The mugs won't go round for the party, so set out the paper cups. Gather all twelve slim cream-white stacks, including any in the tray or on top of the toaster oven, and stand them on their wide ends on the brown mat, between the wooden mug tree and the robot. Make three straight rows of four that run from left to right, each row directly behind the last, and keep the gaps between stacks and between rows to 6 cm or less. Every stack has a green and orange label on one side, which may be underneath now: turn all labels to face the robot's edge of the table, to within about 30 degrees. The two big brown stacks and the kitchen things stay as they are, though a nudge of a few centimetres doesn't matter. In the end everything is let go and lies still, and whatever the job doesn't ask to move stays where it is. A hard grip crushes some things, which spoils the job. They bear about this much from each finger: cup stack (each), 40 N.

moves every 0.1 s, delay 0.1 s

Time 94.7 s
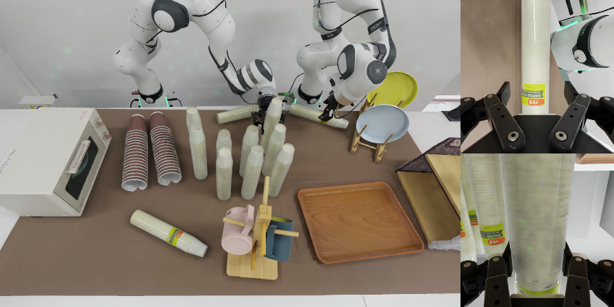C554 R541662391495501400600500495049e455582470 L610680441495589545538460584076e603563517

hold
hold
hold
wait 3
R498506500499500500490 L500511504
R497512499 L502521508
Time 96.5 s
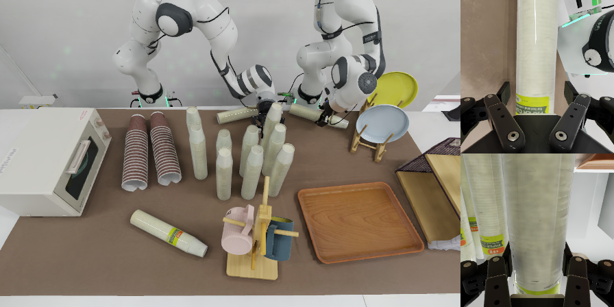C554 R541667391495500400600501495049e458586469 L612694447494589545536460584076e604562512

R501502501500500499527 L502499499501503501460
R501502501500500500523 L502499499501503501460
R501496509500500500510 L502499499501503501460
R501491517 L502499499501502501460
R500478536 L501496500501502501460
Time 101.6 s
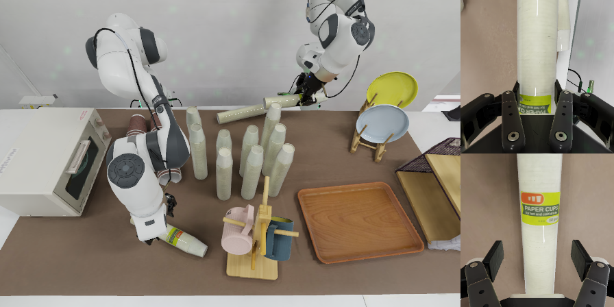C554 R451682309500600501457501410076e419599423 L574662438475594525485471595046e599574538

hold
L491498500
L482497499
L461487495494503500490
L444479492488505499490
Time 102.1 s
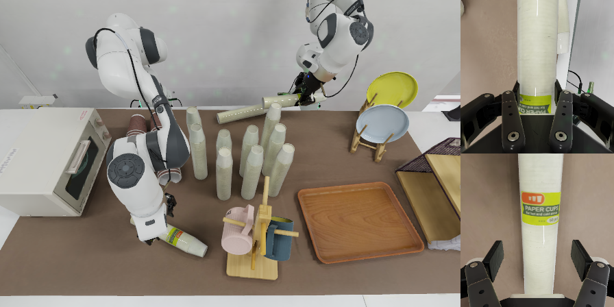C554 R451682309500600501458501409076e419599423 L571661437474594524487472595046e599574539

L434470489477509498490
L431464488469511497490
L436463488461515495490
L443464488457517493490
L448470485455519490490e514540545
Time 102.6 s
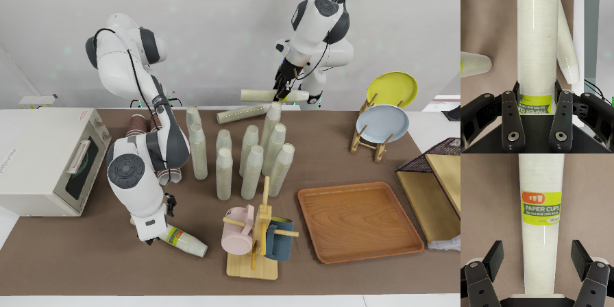C554 R451682309500600501458501409076e419599423 L544650432479598497507505600046e601579545

L451474483454521487490e509536537
L453481478456524484490
L455485475457526480490
L455489471459527477490
L454491468460528475490
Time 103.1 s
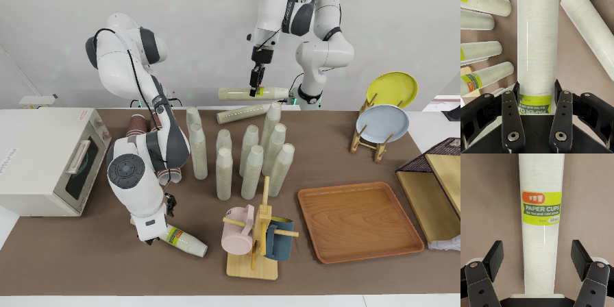C554 R451682309500600501458501409076e419599423 L525646427486589456536546581046e601587554

L453495464462528473490
L451498461463529471490
L450502459465530469490
L449505458466532468490e442513484
L453509457468533468490e441515480
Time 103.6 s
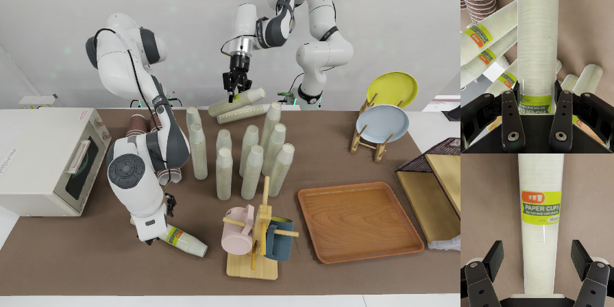C554 R451682309500600501458501409076e419599423 L505649414490561421581551529046e584593553

L457511456469533468490
L468514456470532469490
L477514456470530469490
L489511461472525474490
L497509466474520477490
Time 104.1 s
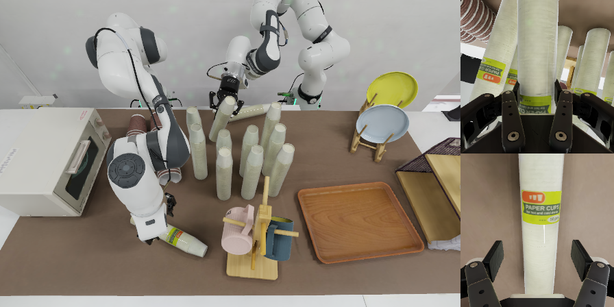C554 R451682309500600501458501409076e419599424 L494658397475539411596519481046e562600544

L501503478478514483490
L500499488482510488490
L498494498487507493490
L495491504490506496490
L494489506493505498490
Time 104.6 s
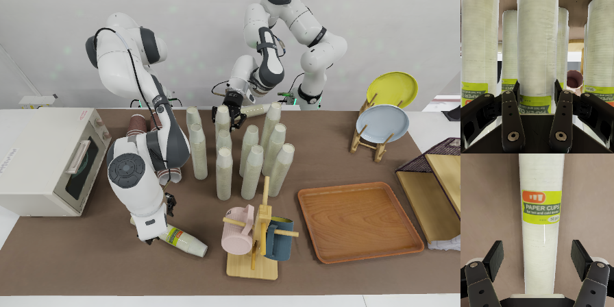C554 R451682309500600501458501409076e419599424 L496662389471530409595502470046e551610538

L495489506494504499490
L495490506495504499490e500517510
L495490506495504499490
L497490505495502501490
L500492504496501502490
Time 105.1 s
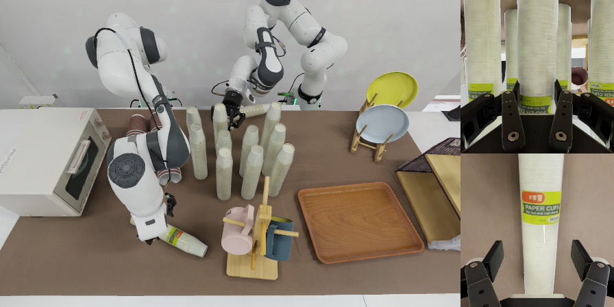C554 R451682309500600501458501409076e419599424 L494661390469528409594499467046e550613539

L501495504497500501490
L501498503
L501499501
hold
L501501499
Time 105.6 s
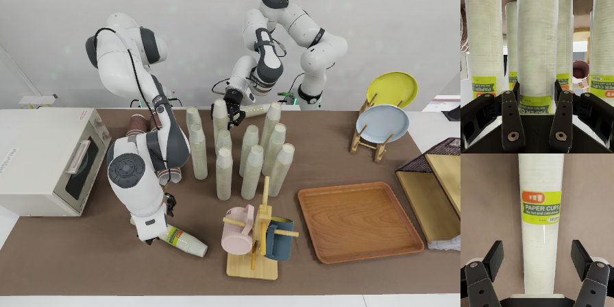C554 R451682309500600501458501409076e419599424 L494659391468524408594499467046e551618542

L501502498
L501502499
L500503499
L500503499
L500503499
L500503499
L500502499
L499502499
L499502500
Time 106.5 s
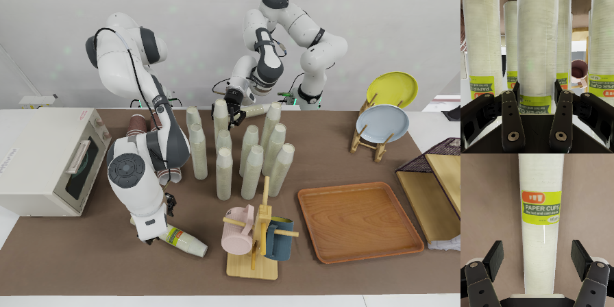C554 R451682309500600501458501409076e419599424 L495659391468524408594498467046e551618542

L499502500
L499502500
L499502500
hold
hold
hold
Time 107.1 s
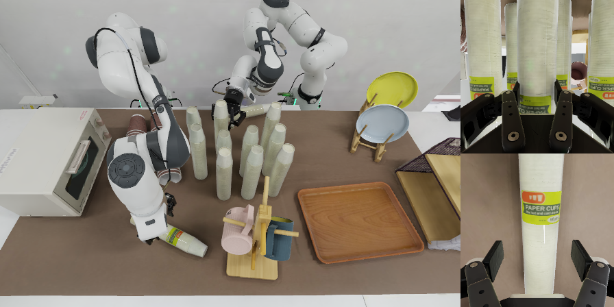C554 R451682309500600501458501409076e419599424 L495659391468525409595500467046e551616542

hold
hold
R500512499 L499506499
R499523498 L499511499
R499535498 L499513499
R499543497 L499513499
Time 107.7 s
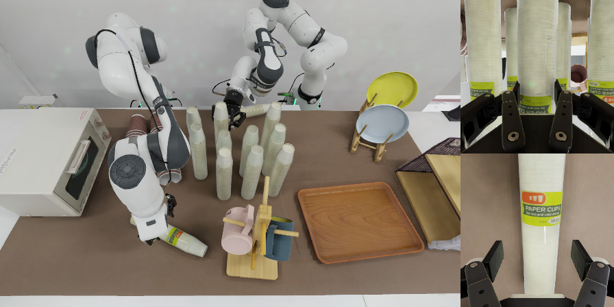C554 R450685310500600501458501409076e419599423 L495663391469527409594499467046e550616541

R500542497 L499507499
R500536496 L498503499498500502490
R500523496 L499503499498500502490
R500512496 L499503499
R500504496 L499503499
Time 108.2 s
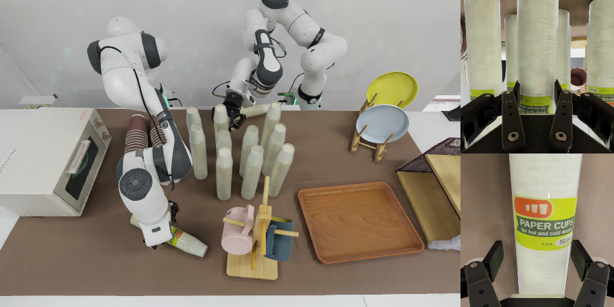C554 R450697310500600501458501409076e419602422 L495664391469527409594498467046e550617541

R500500496 L499503499
R500499496 L498503499498501501531
R500498496 L498503500498501501531
R500498496499500501460 L498503501498501500530
R500499496499500501460 L498501500498500501523
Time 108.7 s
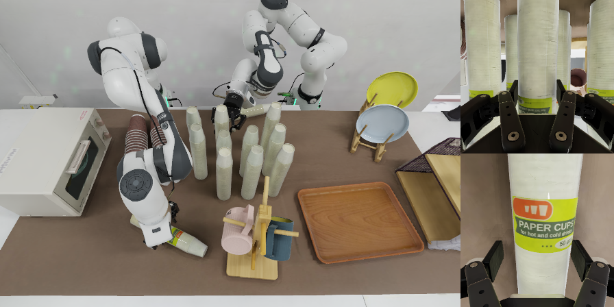C554 R450697310500600501458501409076e419602422 L495666391468528409594499467065e549618541

R500499496499500501460 L502488506497500501511
R500499497499500501460 L505479513497500501500
R500494497500500501460 L510466527499498505500
R500490497500500501460 L516455541502497509500
R500467499500501501460 L523448544509491524500
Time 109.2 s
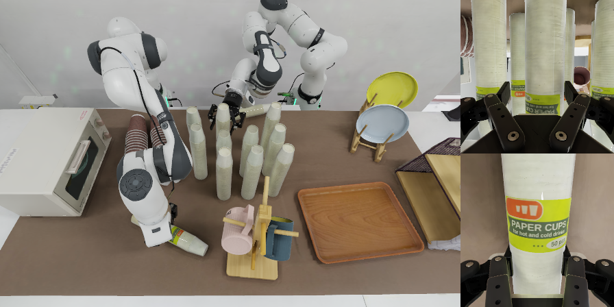C554 R450697309500600501458501409047e419601422 L494661393467524409594501466076e552618543

R500446502500502501490 L527449543517487537500
R501425512499506502490 L530460534524484547500
R502413521498510504490 L531471523529484552500
R505411534497515505490 L531481513532484554500
R504415544496517507490 L530487507533484555500
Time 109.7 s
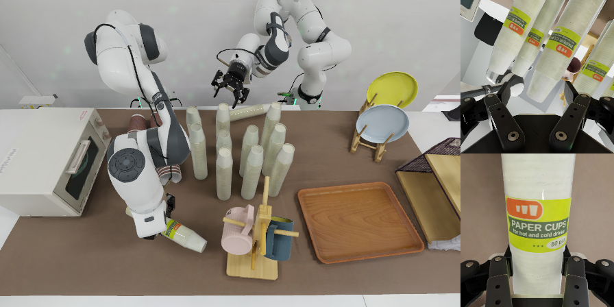C554 R452673311500600498451498413047e419593428 L499635407468518407578561485076e571609557

R503423553495520509490 L530492503533484554500
R500429558494522511490 L529496502533484554500
R499440557493521511490 L528502501531486548500
R498449554493520511490 L526507500529488542500
R496465543494516509490 L522514499524492530500
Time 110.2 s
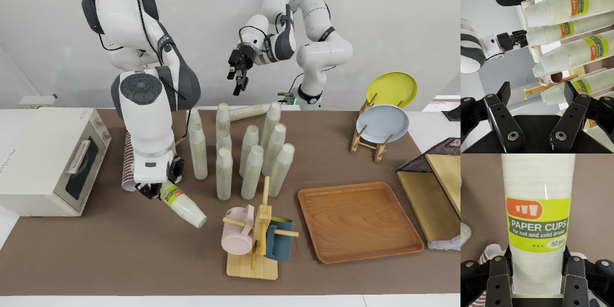C554 R456648326492599492433489426047e419577443 L505623408469522408524596514076e581601558

R494477532496512508490 L518520498521494520500
R492489518497507506490 L514526497517497510500
R490496508498504505490 L511529497514499503500
R491499503499503504490 L510529497512500499500
R492499500499502504490 L509530497511500498500
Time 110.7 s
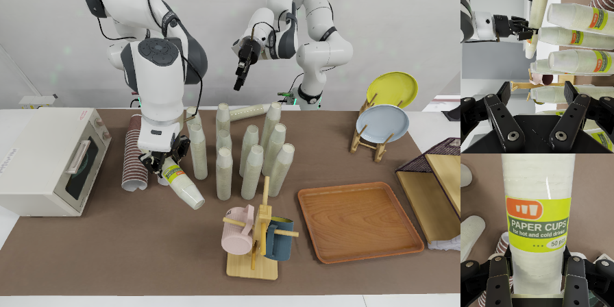C554 R457640335487599489426483434046e418570453 L508619408468524408497596526076e586598558

R494497500498502504490 L509530498510500497500
R495496500498502504490 L508530498510501497500
R496497500499501503490 L507526498509501497500e511479489
R498497501 L505520498507501497500
R498498502 L502514498505501497500
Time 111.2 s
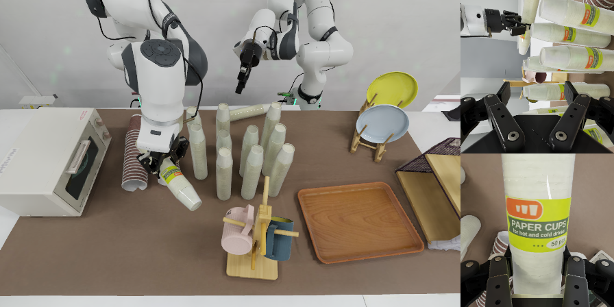C554 R456640335484598488426480436047e418570453 L511625408468530410498594533076e587595557

R498498502 L500508498503501498500
R499498501 L499503499
hold
L499496500
L499496500
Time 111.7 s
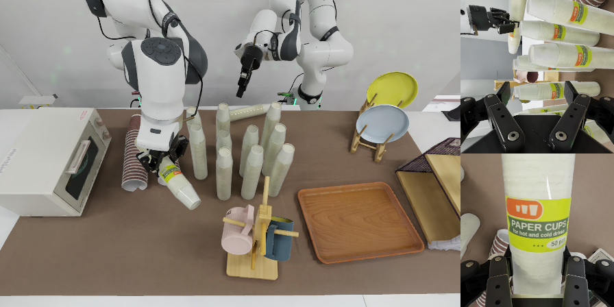C554 R455640336483598489426480436047e418570453 L511628408468535412500593537076e589591554

L500495500
L500495500
L500495500
L500496500
L500496500
L500496500
L500497500
L501497500
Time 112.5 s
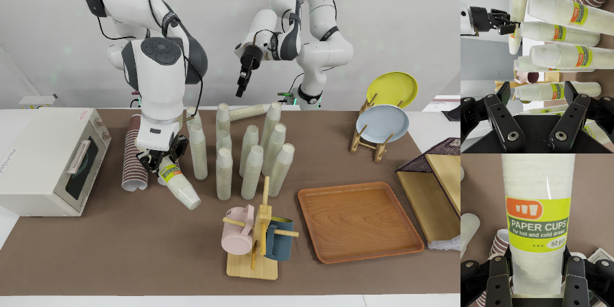C554 R455640336483598489426480436046e418570453 L510627408468534412500593536076e589591554

L501498500
L502498500
L502499500
hold
L502501499
L502502499
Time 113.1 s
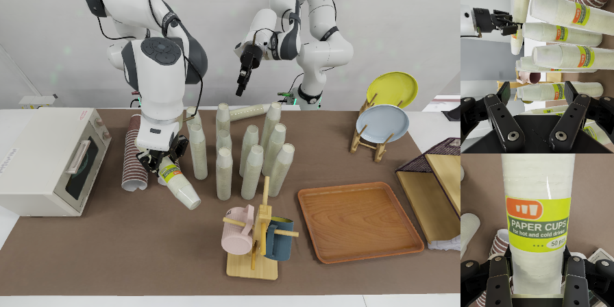C554 R455640336483598489426480436047e418570453 L510626408468533411500594535076e589592555

L502502499
L502502499
L504495497
L507488495
R507495503499501500490 L521475486503498498500
R513489507 L533464479506497496500
R526473519495507504490 L550464475512496492500
R536459529491513507490 L560468474516495491500
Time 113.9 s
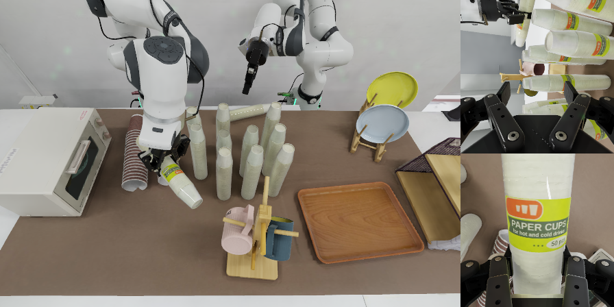C554 R458638337483598488426479437046e419570455 L520618401474537411498592539076e591591555

R540449543485519511490 L570478478520496490500
R541446552481523514490 L575486480522496490500
R535449560478524515490 L579493485525498490500
R530454564476523515490 L580496488526500491500
R527463566474520513490 L582498491527503491500e517473478
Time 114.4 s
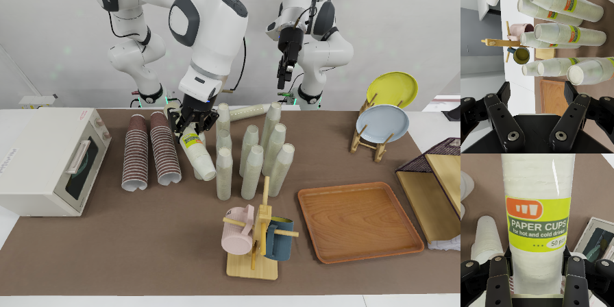C554 R474620355460588475419453466046e424567463 L550611394487562423502578563076e598587553

R525470568473518512490 L583499492528504492500e516468471
R524480569472513510490 L582502495529507493500
R524487570471510508490 L580505494530509495500
R527497568470505505490 L580508494531511495500
R528504567470502503490 L582509493531512496500
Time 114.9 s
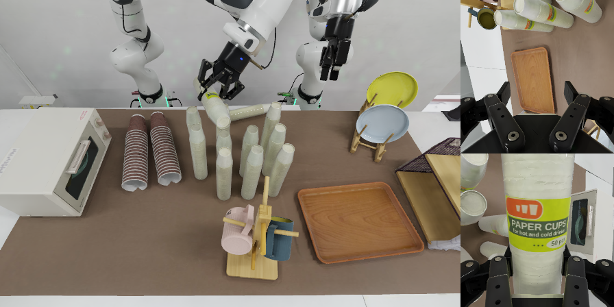C554 R487611381443570456423437500047e427565474 L585608397492584447507554584076e603581548

R531516561469497500490 L575510494527513496500
R532525555469495497490 L568510495524512497500
R534537544468491493490 L548511493518511498500
R537547535467488490490 L533511493514510499500e512476463
R537557520468485487490 L516510490510509499500e510481471
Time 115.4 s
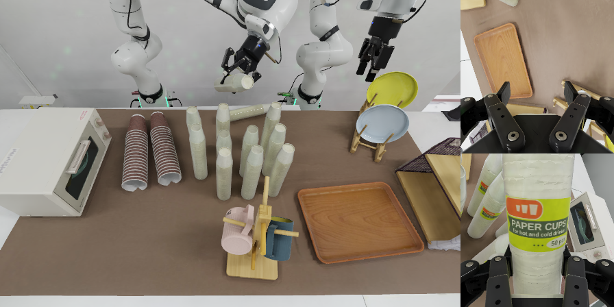C554 R504620402448548430420444521047e428564481 L610608401493595470514531594076e605573539

R536565510468484485490 L506510489507508500500
R533570496470482482490 L499510488505508500500
R531574486471482481490 L497511488505508500500
R523574476473481479490 L497512488505508500500
R517572470475481479490 L497512488504508500500
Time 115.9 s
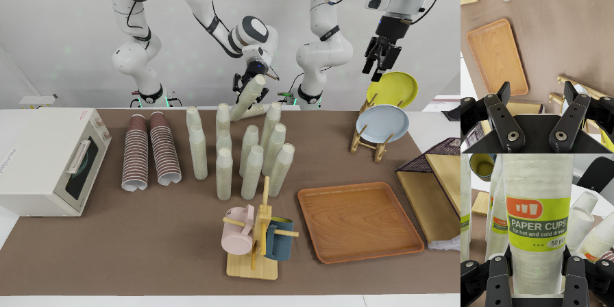C554 R517643401473521406406472521047e434566480 L612608401494596472515529595076e606571536

R509563467479483480490 L497511487504507501500
R502554466482485482490 L498510489504505501500
R499538473488489486490 L499508492503503501500
R497525480493492490490 L499505495
R497511490497495494490
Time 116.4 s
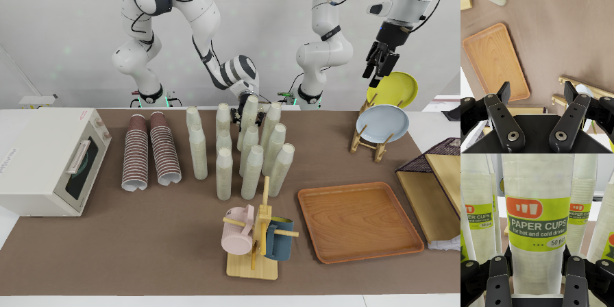C554 R519662390493501400400496507047e443572474 L612611398492597477521525595076e608569532

R497503496498497497490 L499499502
R497500499 L500498504
R496500499 L499498504
R495501499 L499499504
R495501499 L499499504
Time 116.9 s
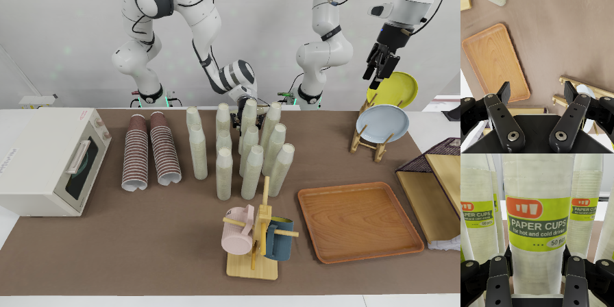C554 R519662389495499400400498505047e444573473 L612611397492597477521524595076e608568530

R495501499 L499500504
R495500499 L499500504
R497499500 L499500504
R498498501 L500501503
R500497502 L500502502
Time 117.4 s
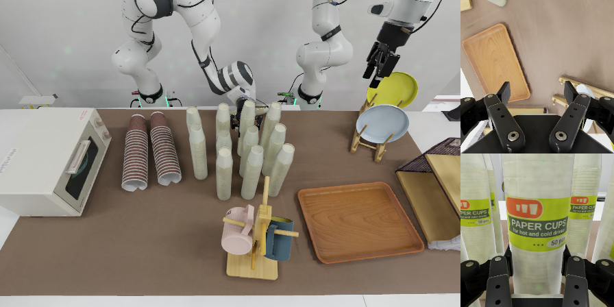C554 R518663389495499400400498505047e444573472 L612610398492597476521525594076e608568531

R500498502 L500503501
R500498501 L500503500
hold
hold
hold
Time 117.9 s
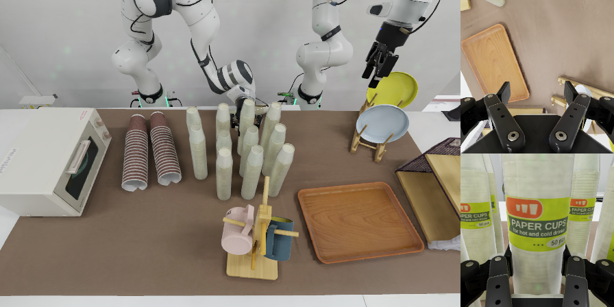C554 R518662389495499400400499505047e443573473 L612611398492597477521524595076e608569532

R501502500
R501502500
R501502500
R501502500
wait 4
R501507499
R502512498
R502515498
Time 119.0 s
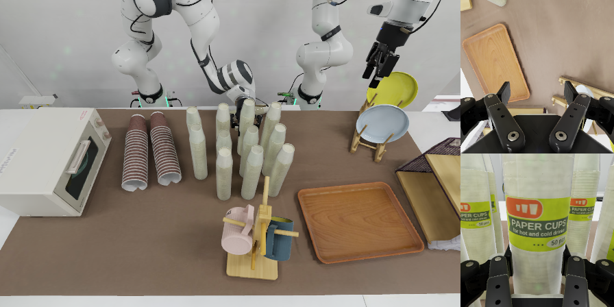C554 R518663389496499400400499504047e444573472 L612611398492597476521525594076e608569532

R502518498
R502515498
R503511497
R503506497
R504503497
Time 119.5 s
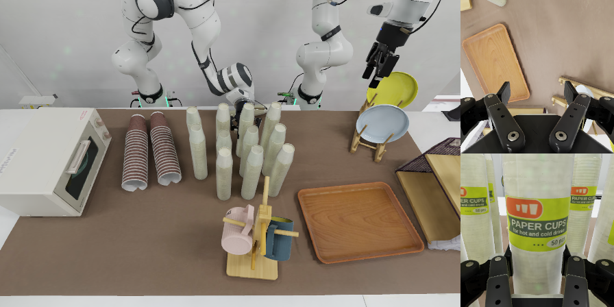C554 R517667390496500400400497504047e445574472 L612611398492597476521525594076e608569532

R504502497
R504502497
R504502497499501498521
R503502497499501499521
R502502498499501499521
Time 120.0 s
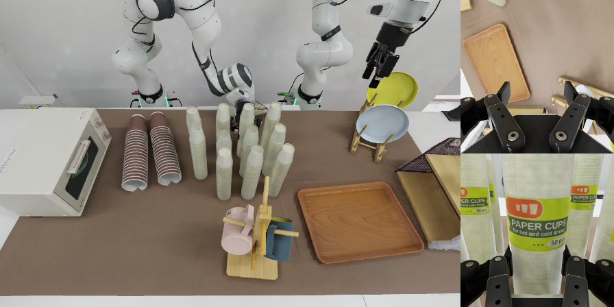C554 R518667389496500400400499504051e446575471 L612611398492597476521525594076e608569532

R501501499500500500516
R500501505
R499499512
R500498526
R500498539
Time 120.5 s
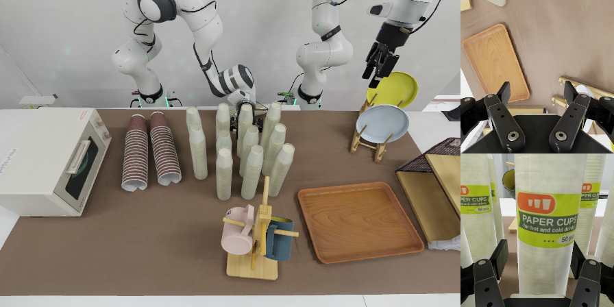C554 R519667390496499400400499504067e447575472 L612611398492597476521525594076e608569532

R497498561506501497500
R493498577512503494500
R490495584523506488500
R487488583530508483500
R485485573536511479500
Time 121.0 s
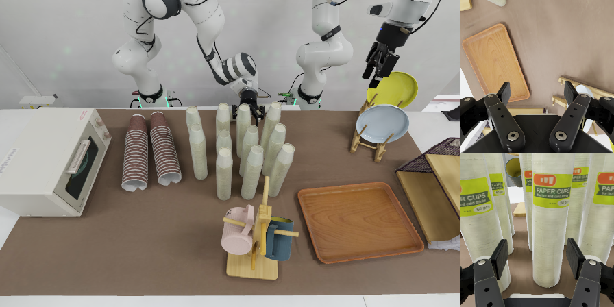C554 R522670414492517402401508509067e443572477 L612611398492597476521525595076e608569532

R485485563539513476500
R485490552540517475500
R486496545540519475500
R488502538539521476509
R492506535539523476509
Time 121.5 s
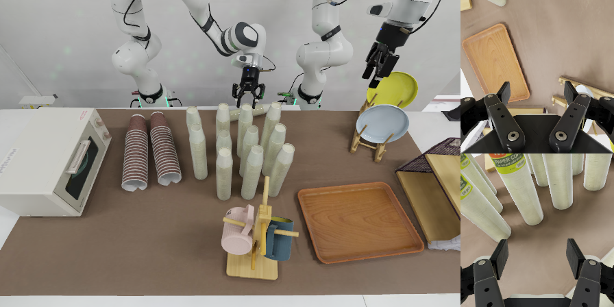C554 R520668433484564425413528542067e429564485 L612611398492597476521525595076e608569532

R495510531538525476509
R498512527537527476500
R500516524537528477500
R501519523536529477500
R501519524533526481500
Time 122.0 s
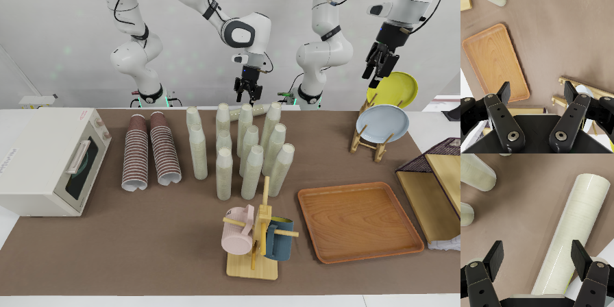C554 R520676443487594469446519582076e422562485 L612611398492597476521525595076e608569532

R501517524529523484500
R500512522522516488500
R501508520516511490500
R501503514509505493500
R501500511505501495500
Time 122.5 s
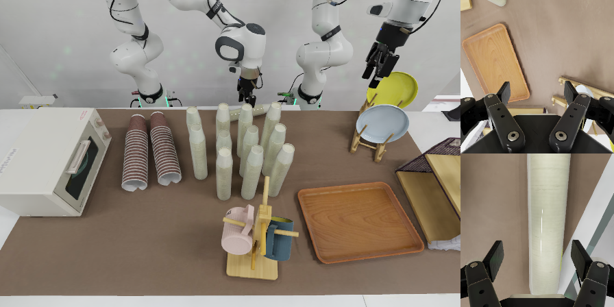C554 R520681448495600496468502595076e422562483 L612611398492597476521525595076e608569532

R501498508503499496500
R501497507503499496500
R501497507503499496500
R501497507503499496500
R500497505502499496500
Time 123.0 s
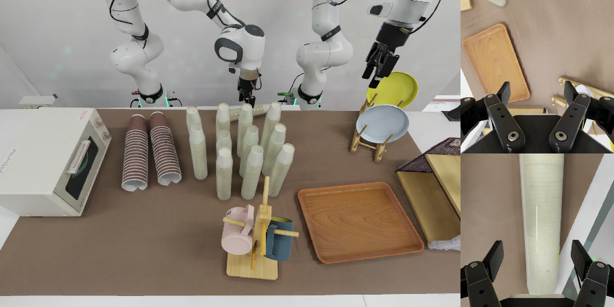C554 R521682449497600500470499595076e422562483 L612611398492597476521525595076e608569532

R498496503
R497496501
R496495501
R497496501
R499498501
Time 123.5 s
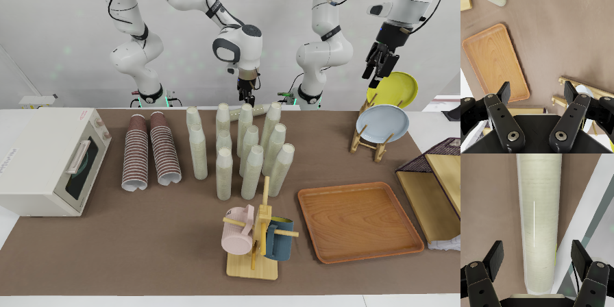C554 R520681450500600501469499595076e420561484 L612611398492597476521525595076e608569532

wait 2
R502502501
R502501501
R502501501
R502501500
R502501500
R502501500
R501501500
R502513500
R502524499
R502537499
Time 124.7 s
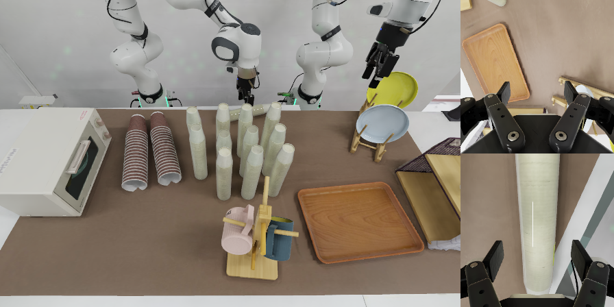C554 R520682450500600500469500595076e421561484 L612611398492597476521525595076e608569532

R501545499
R500542498
R500536497
R500523496497500502500
R500512495497500501500
